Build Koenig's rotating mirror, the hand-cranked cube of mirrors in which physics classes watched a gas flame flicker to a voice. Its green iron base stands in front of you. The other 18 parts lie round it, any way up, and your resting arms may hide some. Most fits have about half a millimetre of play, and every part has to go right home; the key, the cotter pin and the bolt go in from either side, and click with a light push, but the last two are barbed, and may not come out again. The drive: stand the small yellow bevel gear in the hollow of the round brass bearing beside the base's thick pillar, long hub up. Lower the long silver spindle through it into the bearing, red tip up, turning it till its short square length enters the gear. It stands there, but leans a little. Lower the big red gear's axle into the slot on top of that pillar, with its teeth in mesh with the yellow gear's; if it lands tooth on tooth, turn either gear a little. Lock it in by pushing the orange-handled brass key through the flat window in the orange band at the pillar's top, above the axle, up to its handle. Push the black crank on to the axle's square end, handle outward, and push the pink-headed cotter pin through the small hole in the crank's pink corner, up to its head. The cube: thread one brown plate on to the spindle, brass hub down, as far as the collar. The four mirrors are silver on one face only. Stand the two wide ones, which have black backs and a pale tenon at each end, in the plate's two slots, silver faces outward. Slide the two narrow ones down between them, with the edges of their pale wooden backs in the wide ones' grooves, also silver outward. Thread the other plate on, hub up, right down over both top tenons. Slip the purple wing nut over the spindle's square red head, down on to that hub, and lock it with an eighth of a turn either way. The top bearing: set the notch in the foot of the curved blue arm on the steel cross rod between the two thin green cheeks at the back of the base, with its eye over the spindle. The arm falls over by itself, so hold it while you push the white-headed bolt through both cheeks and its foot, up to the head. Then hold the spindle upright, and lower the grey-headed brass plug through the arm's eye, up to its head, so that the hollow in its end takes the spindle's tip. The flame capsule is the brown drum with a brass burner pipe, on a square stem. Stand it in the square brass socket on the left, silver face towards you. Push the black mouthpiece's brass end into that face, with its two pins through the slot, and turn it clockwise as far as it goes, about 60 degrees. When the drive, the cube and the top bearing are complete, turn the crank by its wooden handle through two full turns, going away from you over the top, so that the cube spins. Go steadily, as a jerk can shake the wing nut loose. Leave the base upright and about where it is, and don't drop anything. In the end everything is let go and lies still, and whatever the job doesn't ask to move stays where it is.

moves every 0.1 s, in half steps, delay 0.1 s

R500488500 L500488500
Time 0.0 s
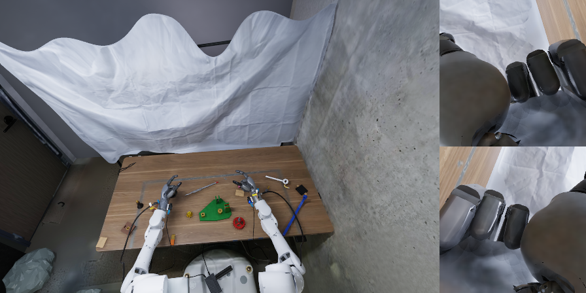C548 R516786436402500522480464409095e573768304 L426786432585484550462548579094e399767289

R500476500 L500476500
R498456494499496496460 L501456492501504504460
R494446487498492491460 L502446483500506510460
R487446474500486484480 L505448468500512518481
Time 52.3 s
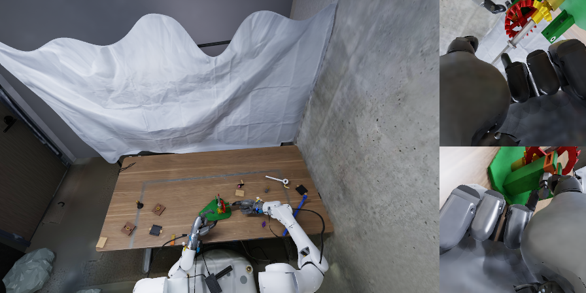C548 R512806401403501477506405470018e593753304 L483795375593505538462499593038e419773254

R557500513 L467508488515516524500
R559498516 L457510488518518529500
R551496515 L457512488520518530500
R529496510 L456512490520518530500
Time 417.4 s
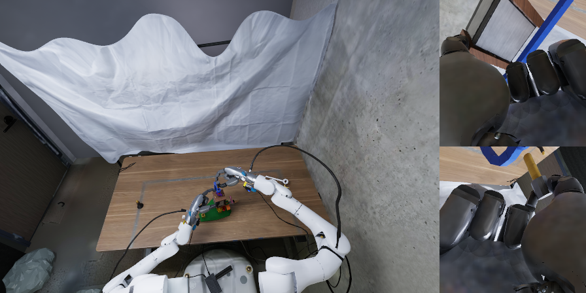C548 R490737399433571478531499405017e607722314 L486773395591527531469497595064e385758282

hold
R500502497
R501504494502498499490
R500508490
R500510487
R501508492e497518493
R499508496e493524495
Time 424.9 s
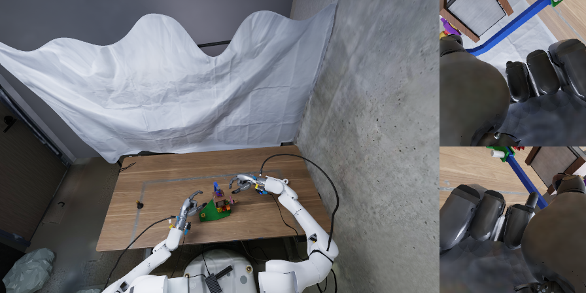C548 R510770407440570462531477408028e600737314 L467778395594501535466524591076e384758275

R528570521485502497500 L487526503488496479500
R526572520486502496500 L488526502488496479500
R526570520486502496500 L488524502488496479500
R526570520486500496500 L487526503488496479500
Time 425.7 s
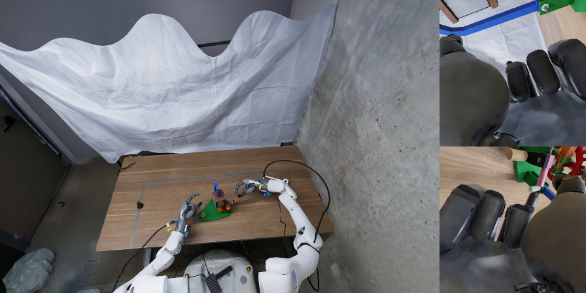C548 R520794413443565450529459414028e589743324 L461786398589481541471545584076e390763273

R516544510490500498500 L496514501494500487500
R512534508493502498500 L497512500495500491500
R508524509493502498500 L499510498497498493500
R507520505 L500506497498500494500
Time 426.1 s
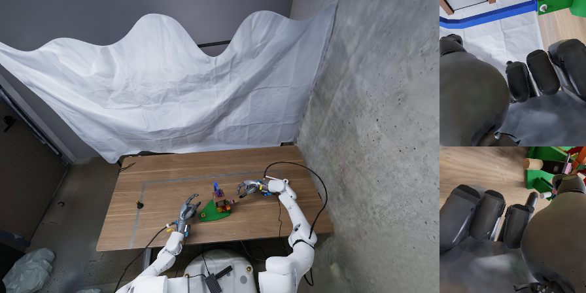C548 R523801415443563447528454416028e585744328 L459788398587476543473550582076e391764273

R504518505 L500506497496500495500
R505516503497500500500 L499506498496500495500
R504518502 L500504497
R505516503496500498500 L499504498499500496500
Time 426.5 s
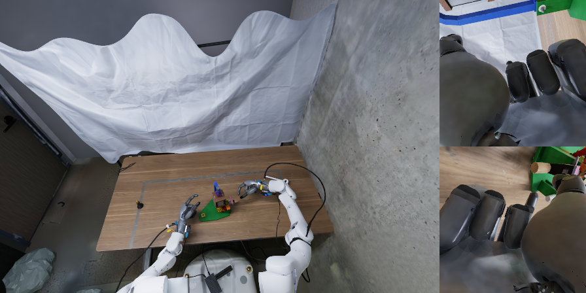C548 R524804415444562446528452417028e582744331 L459789399586474544475553581076e392764272

R505518503 L499504498498500494500
R503510503 L500504500
R500506500
hold
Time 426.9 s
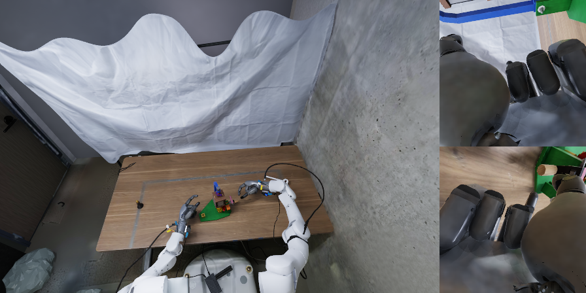C548 R525806416444562445528451417028e579744333 L458790399585472544476555580076e393765272

R499504498
R499504498
hold
hold
hold
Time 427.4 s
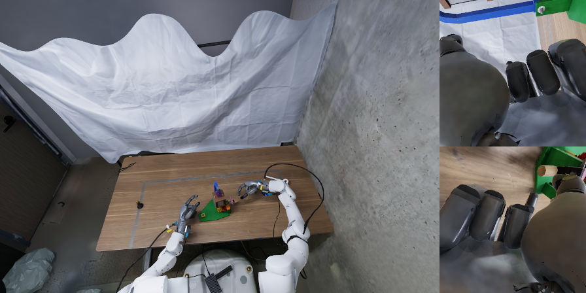C548 R525806416444562445528451417028e579744333 L459790399585472544476555580076e393765272

hold
R495504497
R492508494
R483518485
R482524481
R485520481
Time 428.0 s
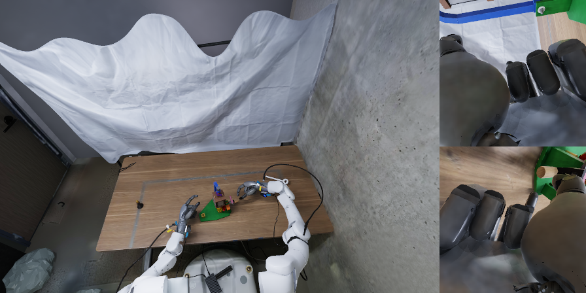C548 R522808415444562445528451417028e580745332 L459790399585472544476555580076e393765272

R489516486497500500493
R490512488497500500493
R490512488
R492510491
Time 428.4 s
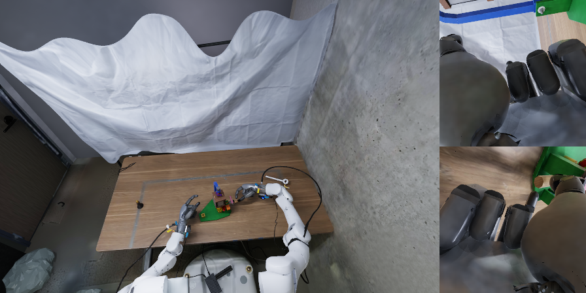C548 R520811413444561444528450418023e580746330 L459790399585472544476555580076e393765272

R495510491
R492510491
R494510489
R495510491
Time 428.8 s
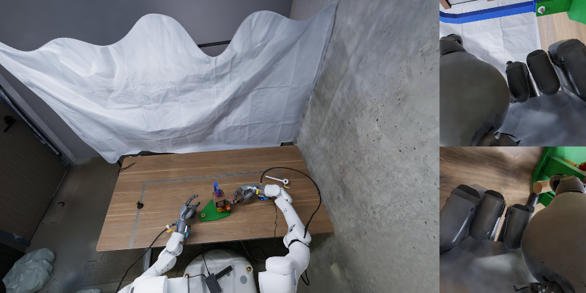C548 R518812411444561444528450418023e580747329 L459790399585472544476555580076e393765272

R497508493
R498506494500500500478
R500504497500500500478
R502502499500500500491
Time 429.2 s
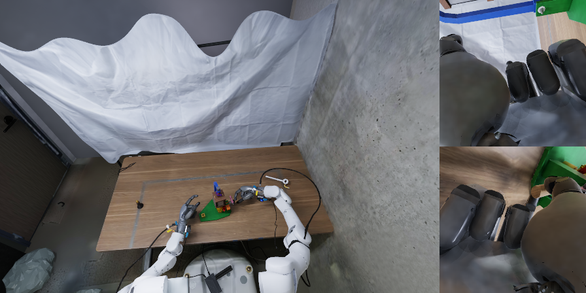C548 R518813410444561444528450418012e581748328 L459790399585472544476555580076e393765272

R502502499500500500491
R500502500500500500491
hold
hold
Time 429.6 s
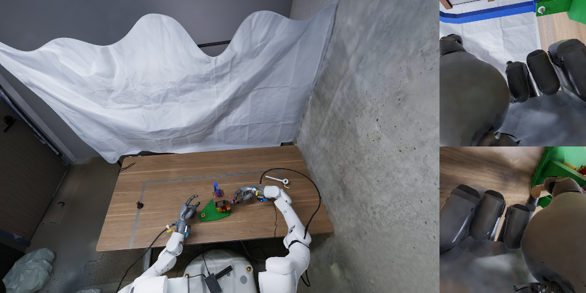C548 R518813410444561444528450418012e581748328 L459790399585472544476555580076e393765272

hold
hold
R504502492
R506504485
R508502481
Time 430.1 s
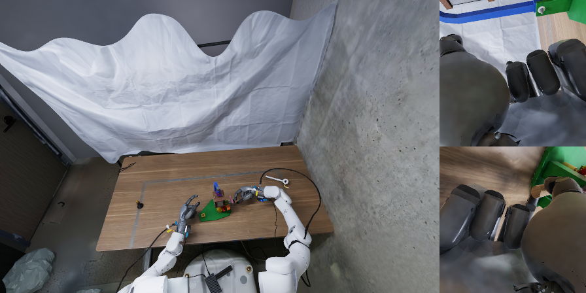C548 R518813410444561444528451418012e581748327 L459790399585472544476555580076e393765272

R506500479
R508500478
R506500479
R506496479
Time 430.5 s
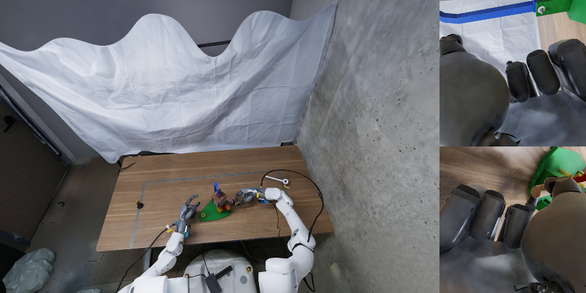C548 R519813406444561444528451418012e585748324 L459790399585472544476555580076e393765272

R506494479
R506492479
R506492482
R505490483
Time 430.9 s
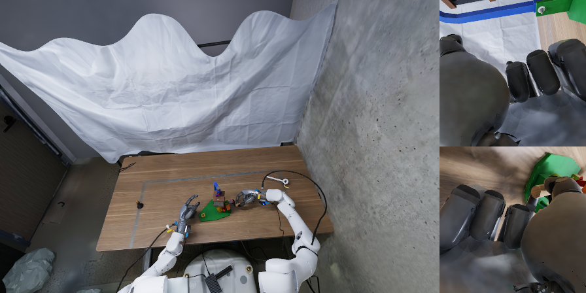C548 R520811403444561444528451418012e589748320 L459790399585472544476555580076e393765272

R505488483
R505486483
R504488486
R504488489
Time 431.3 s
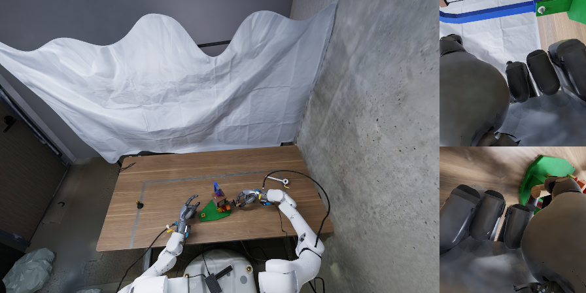C548 R521808402444561445528451417012e592746318 L459790399585472544476555580076e393765272

R502486490
R502484490
R501486492
R501486494
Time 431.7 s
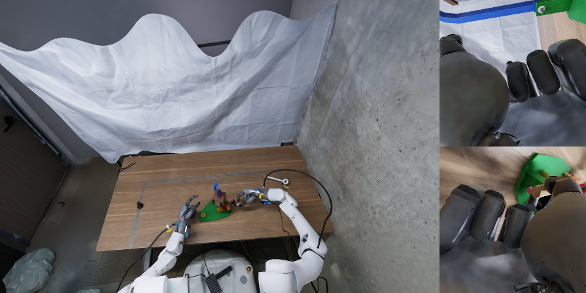C548 R521805401444562445528451417012e594745317 L459790399585472544476555580076e393765272

R499484498
R497482500
R497480503
R495480507
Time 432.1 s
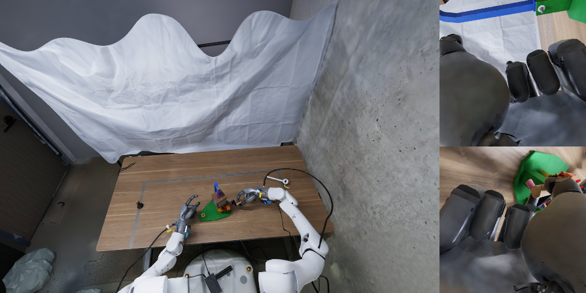C548 R521802401444561444527450418012e594744317 L459790399585472544476555580076e393765272

R495480509
R494480512
R494482512
R494484515
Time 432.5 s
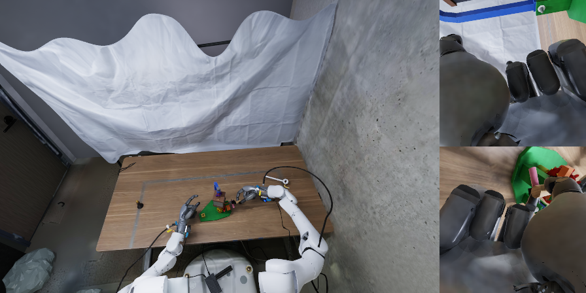C548 R520800403444561444528450418012e594743318 L459790399585472544476555580076e393765272

R494486518
R492488522
R492488519
R492492519
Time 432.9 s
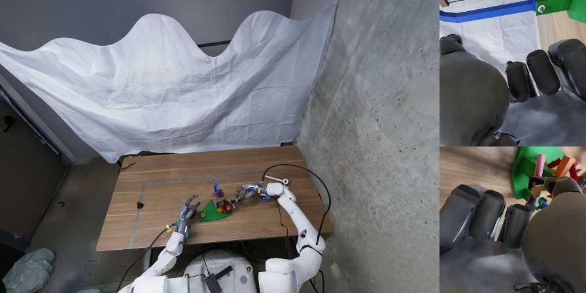C548 R519798406444561444528450418012e592743321 L459790399585472544476555580076e393765272

R492496519
R492498522
R492498519
R494502518
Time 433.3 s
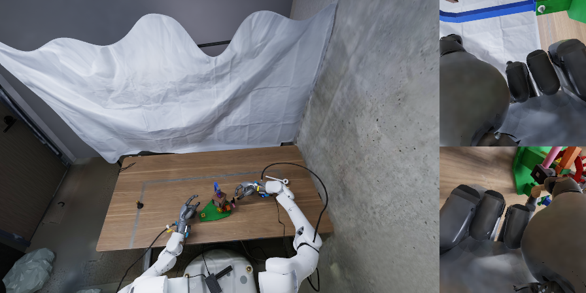C548 R518798410444561444528450418011e589743324 L459790399585472544476555580076e393765272

R494506518
R494508518
R495506517
R496508514
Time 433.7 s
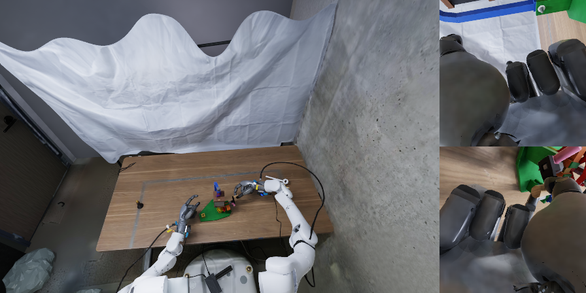C548 R517800413445561444528450418011e586744327 L459790399585472544476555580076e393765272

R497510513
R497514513
R496512511
R498514507
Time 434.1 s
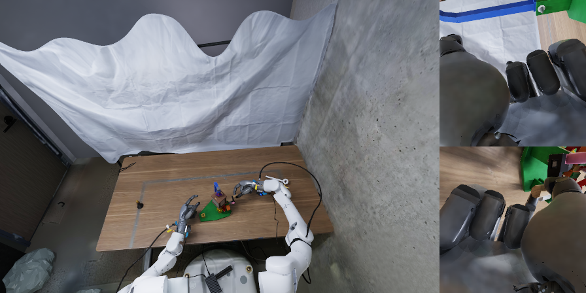C548 R516803415445561444528450418011e582745330 L459790399585472544476555580076e393765272

R499514506
R499516506
R500516503
R501514502
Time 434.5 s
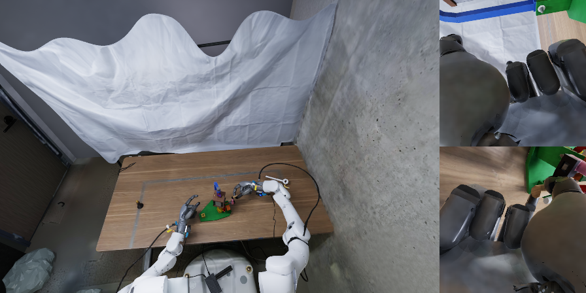C548 R516807415445561444528450418011e580745331 L459790399585472544476555580076e393765272

R502514499
R502516496
R502516496
R504518492
